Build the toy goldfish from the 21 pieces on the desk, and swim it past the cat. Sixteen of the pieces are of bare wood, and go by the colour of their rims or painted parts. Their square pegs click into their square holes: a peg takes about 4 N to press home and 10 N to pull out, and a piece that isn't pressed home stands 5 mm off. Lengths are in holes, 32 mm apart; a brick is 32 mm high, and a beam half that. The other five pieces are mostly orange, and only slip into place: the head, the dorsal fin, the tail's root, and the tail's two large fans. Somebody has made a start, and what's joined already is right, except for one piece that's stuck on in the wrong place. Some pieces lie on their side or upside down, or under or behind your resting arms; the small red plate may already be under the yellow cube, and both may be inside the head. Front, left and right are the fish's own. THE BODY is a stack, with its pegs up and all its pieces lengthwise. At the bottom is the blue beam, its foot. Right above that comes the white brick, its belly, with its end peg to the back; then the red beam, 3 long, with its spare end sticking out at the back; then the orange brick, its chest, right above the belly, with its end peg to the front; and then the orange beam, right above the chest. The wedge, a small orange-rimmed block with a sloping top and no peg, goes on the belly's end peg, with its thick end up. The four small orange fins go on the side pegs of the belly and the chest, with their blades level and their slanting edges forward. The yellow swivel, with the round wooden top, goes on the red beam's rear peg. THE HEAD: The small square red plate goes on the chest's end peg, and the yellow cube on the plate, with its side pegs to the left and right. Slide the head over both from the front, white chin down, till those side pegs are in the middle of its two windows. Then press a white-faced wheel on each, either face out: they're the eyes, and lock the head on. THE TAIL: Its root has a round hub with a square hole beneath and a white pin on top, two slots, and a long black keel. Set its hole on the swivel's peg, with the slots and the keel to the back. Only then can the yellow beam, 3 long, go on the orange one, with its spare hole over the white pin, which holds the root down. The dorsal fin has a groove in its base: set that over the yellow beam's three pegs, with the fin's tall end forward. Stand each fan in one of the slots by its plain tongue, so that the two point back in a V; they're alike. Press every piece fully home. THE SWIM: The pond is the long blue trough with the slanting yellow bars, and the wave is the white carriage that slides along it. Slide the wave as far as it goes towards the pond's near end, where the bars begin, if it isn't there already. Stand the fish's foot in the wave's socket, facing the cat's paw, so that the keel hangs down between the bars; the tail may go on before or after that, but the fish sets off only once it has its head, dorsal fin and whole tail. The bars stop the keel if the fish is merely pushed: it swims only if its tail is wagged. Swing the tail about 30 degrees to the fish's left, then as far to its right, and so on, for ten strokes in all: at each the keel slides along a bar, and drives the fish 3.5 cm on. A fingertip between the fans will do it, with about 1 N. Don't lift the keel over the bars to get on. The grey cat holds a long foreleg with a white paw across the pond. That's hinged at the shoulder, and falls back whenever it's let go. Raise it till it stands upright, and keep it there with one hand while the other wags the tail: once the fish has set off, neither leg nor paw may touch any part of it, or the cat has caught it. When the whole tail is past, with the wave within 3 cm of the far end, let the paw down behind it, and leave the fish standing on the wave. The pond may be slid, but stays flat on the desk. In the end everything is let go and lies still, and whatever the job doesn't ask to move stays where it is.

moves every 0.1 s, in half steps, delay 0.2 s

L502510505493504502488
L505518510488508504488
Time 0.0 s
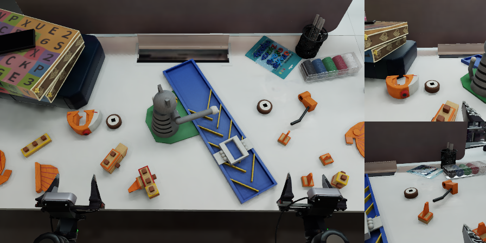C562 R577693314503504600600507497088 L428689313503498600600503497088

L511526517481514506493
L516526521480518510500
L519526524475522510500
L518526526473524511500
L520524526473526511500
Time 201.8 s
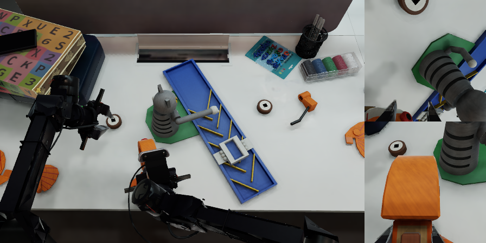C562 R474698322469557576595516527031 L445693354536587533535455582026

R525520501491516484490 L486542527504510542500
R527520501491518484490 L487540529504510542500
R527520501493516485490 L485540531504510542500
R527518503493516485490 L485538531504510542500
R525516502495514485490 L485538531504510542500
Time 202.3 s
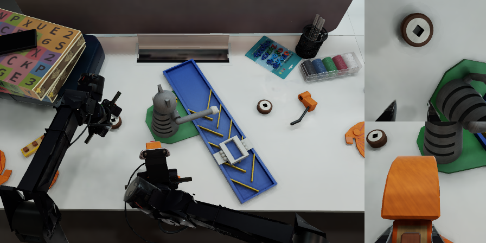C562 R477701322482565574598510516031 L444703360510595531555469577026

R525514502497512486490 L485536529504510542500
R523512502498508487490 L487520519503506529500
R520510503500506489490 L488514517504506525500
R518508502500506489490 L488512517504506525500
R518508502500506489490 L490516516502506524500
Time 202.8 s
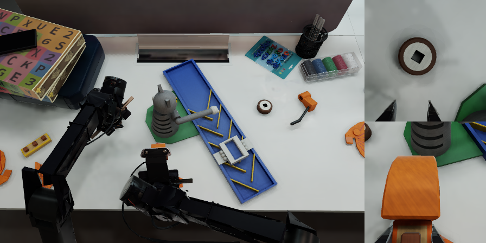C562 R479703322491569571600505508031 L442714366485593533569486571026

R518508502500506489490 L492512512501504520500
R518508502501506490490 L490506511502502518500
R518506502501504492490 L488504510503502516500
R516506502501504492490 L490506509501502515500
R516506502501504492490 L491508507501502515500
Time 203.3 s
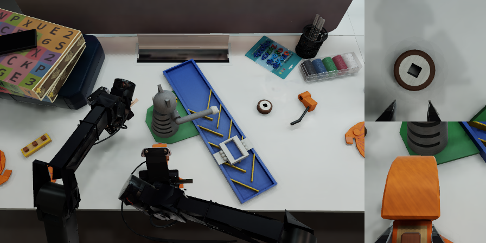C562 R480704322493570571600504506031 L442717369475590535573494568026

R516506502501504490490 L491508507501502515500
R512506502501502492490 L492502506502502511500
R506502502 L491498501502500507500
R504500501 L492494499
L492494499
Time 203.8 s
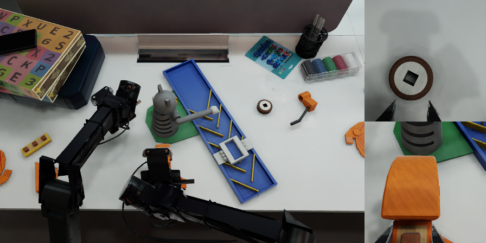C562 R482705323496570571600501504031 L442720371469588537575499567026

L492494499
L492494499
L494494498
L496496499
L496496499
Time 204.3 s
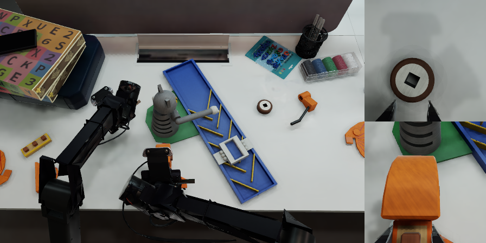C562 R482705323497570571600500504031 L441720371468587537574499567026

L498496499
hold
hold
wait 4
R500504500 L500500500500500500540
R500504500501500503490 L500500500500500500540
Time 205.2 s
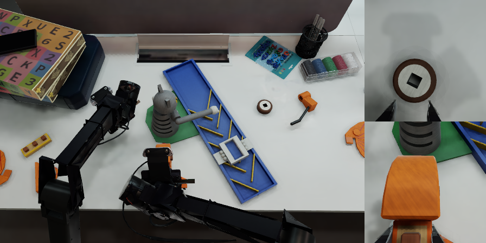C562 R482705323497570571600500504031 L441720371467587537574500567026

R500508500 L500500500500500500535
R497506501 L500500500500500500516
R496502501 L494514504500492500505
L488530509500484500500
L489528507498486499500
